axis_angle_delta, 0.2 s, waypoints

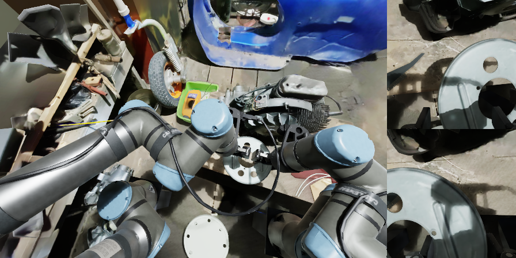R 219 -164 235, 3 20 -98, -13 -97 -20, 61. L 230 -41 273, 8 -22 -97, -15 -97 20, 73. Camera 76 -5 850, 35 18 -92, 21 -97 -11

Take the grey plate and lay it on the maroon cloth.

right position: 0.0 0.0 0.0; gripper: 4.6
left position: 0.0 0.0 0.0; rotation: -0.95 0.02 0.30 0.1; gripper: 7.1
